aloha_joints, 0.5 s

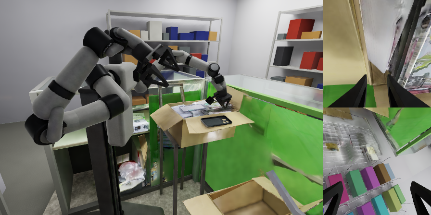R joints 41 75 125 -137 31 -38 -91, 325 -248 400, 79 3 -62, 28 88 40, 89. L joints 46 156 58 -87 0 -34 -54, 607 305 121, 27 30 -92, -46 87 15, 26. Torso joints 720. Base. Camera 389 -792 492, -16 93 -34, 99 17 0
[0.797, 2.720, 1.013, -1.514, 0.008, -0.600, -0.947, 0.29, 0.711, 1.316, 2.187, -2.390, 0.533, -0.666, -1.585, 0.99, 0.720, 0.000, 0.000, 0.000]

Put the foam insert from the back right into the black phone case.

[0.828, 2.747, 0.999, -1.456, -0.037, -0.604, -0.902, 0.30, 0.711, 1.316, 2.187, -2.390, 0.533, -0.666, -1.585, 0.99, 0.720, 0.000, 0.000, 0.000]
